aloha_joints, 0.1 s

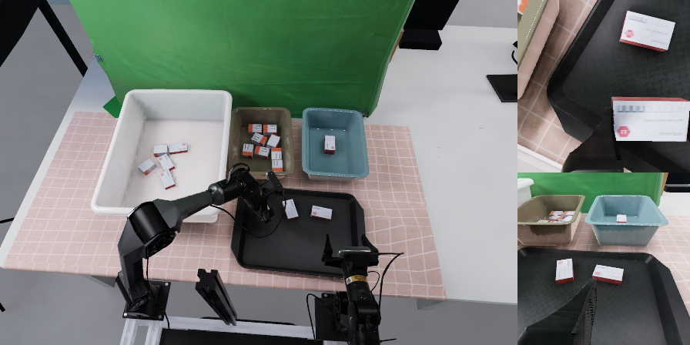R joints 1 -2 1 4 22 -4, 172 -286 139, 95 5 -31, 6 -100 1, 100. L joints -50 110 -85 -3 54 12, 277 -37 91, 12 -22 -97, -87 -50 0, 66. Camera -142 -46 1029, 51 3 -86, 6 -100 1
[-0.875, 1.927, -1.475, -0.049, 0.941, 0.214, 0.67, 0.020, -0.037, 0.023, 0.076, 0.390, -0.073, 1.00]

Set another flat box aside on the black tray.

[-0.879, 1.930, -1.478, -0.049, 0.944, 0.211, 0.51, 0.020, -0.037, 0.023, 0.076, 0.390, -0.073, 1.00]
